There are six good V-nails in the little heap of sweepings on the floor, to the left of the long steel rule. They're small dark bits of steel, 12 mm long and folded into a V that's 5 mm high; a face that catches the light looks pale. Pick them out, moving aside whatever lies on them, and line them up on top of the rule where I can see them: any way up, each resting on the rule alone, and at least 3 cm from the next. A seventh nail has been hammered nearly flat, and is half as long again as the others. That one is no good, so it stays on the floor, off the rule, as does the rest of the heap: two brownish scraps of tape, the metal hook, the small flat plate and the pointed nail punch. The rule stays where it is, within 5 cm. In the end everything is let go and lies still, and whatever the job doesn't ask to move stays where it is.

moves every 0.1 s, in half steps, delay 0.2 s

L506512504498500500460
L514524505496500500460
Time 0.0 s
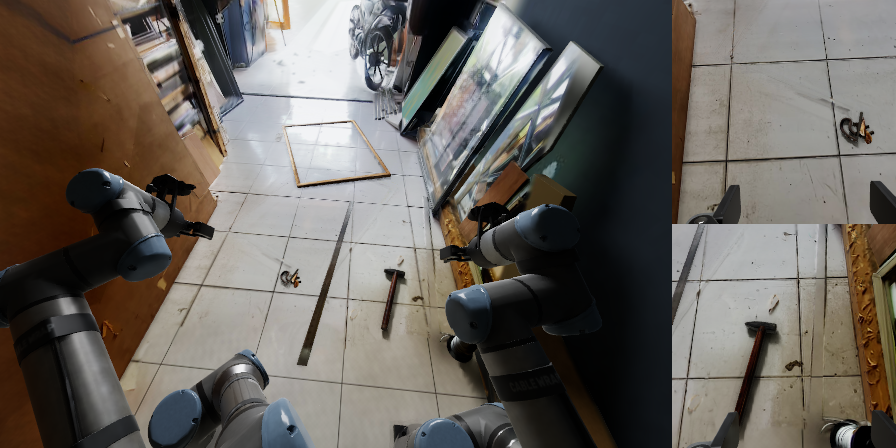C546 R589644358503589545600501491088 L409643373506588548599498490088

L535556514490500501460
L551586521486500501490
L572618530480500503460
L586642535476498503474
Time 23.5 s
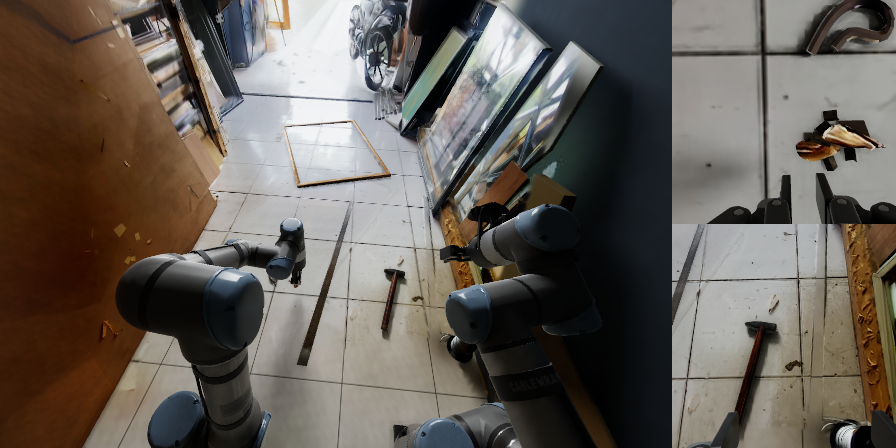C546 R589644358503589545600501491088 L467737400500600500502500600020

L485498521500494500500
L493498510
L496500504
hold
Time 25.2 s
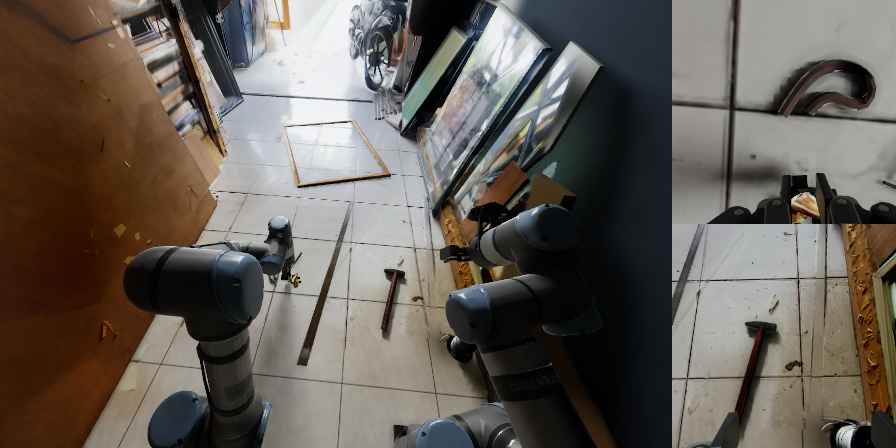C546 R589644358503589545600501491088 L457745405500600500497500600020

L510512497
L508506498500500500480
L506504498500500500480
L504502498500500500480
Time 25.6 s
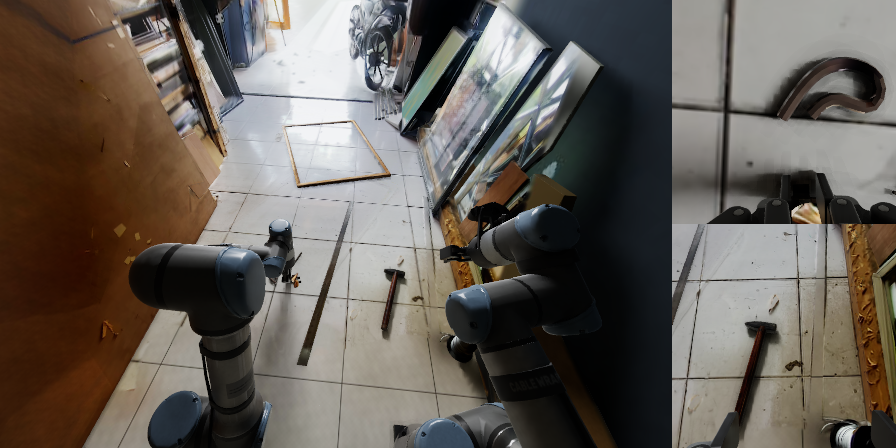C546 R589644358503589545600501491088 L458747405500600500497500600020

L504502498
L502502498500500500490
L502502498500500500490
L502502498500500500490
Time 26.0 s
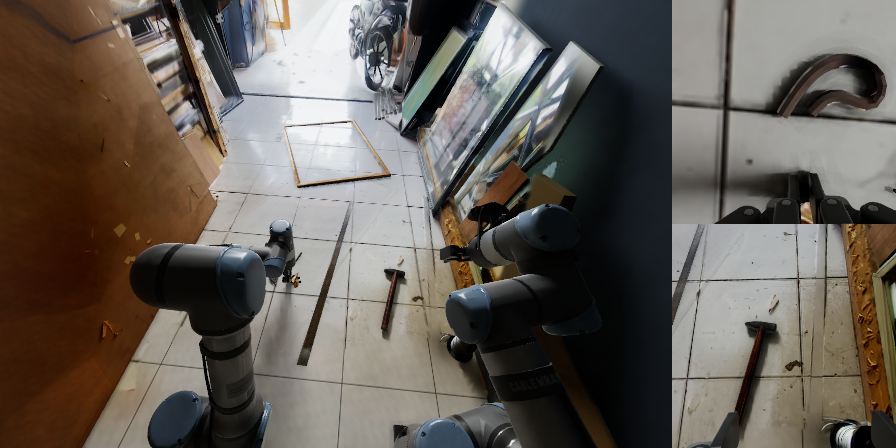C546 R589644358503589545600501491088 L459747405500600500496500600010

hold
L500486498
L500472498
L515456487
L531442480
L571452454
L606466429
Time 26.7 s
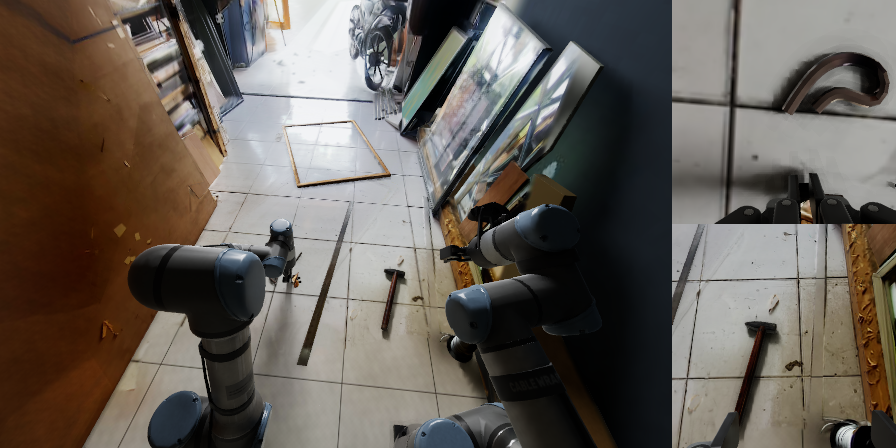C546 R589644358503589545600501491088 L460744404500600500496500600010

L635482408
L654494393
L654498393
L648500397
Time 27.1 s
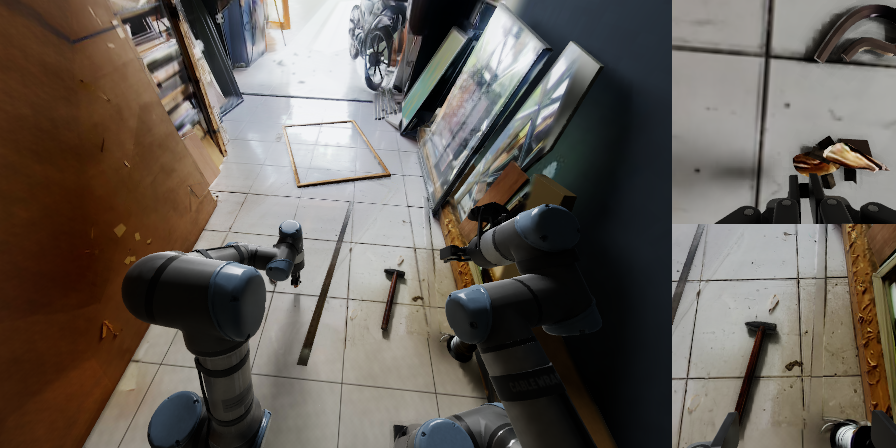C546 R589644358503589545600501491088 L473741395500600500496500600010

L617512419
L586526439
L554530463
L529534478
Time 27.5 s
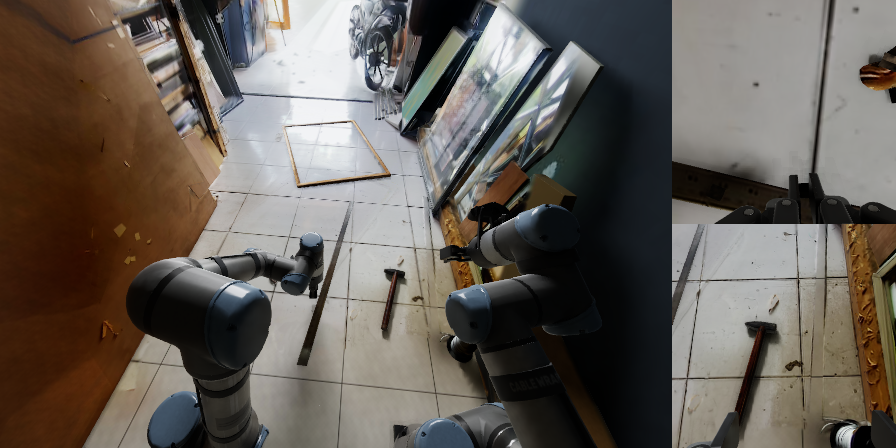C546 R589644358503589545600501491088 L489742384500600500497500600011

L515526489500500500516
L506518496500500500516
L502510500500500500516
L500504500500500500516
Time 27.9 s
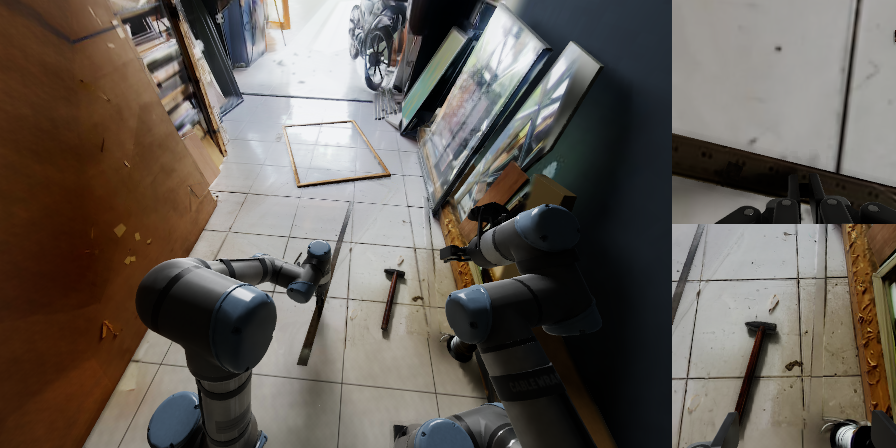C546 R589644358503589545600501491088 L493746381500600500497500600011

L500502502500500500505
hold
hold
hold
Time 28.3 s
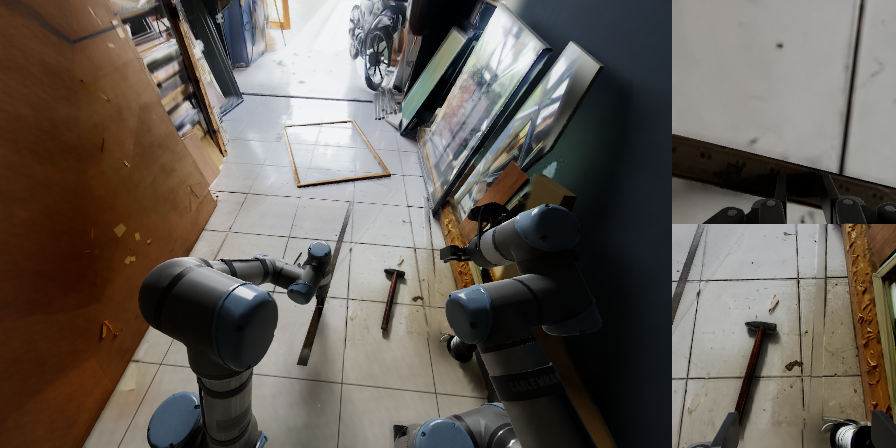C546 R589644358503589545600501491088 L493746381500600500497500600026

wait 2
L500484502
L500472500
L488458507500518498500
L477448515502536498500
L456454529504572496500
L438464540506602494500
L425474549506626492500
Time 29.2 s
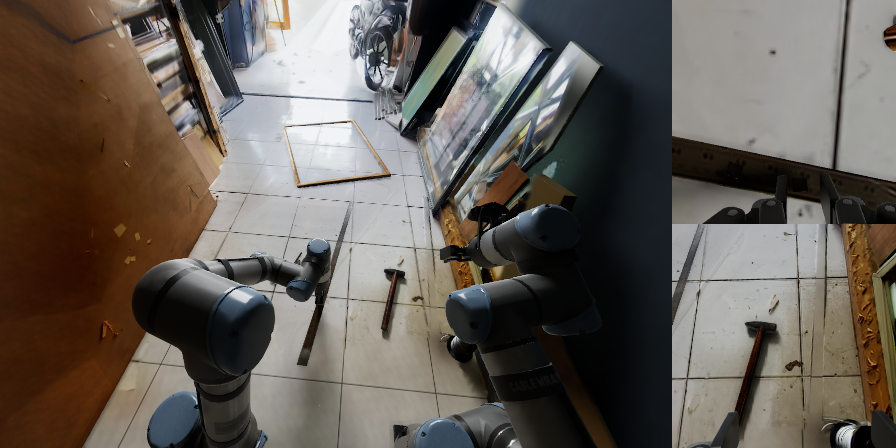C546 R589644358503589545600501491088 L491742382500600500506500600026

L415482551506642492500
L411486555508650492500
L409488558508654492500
L407490558508658492500
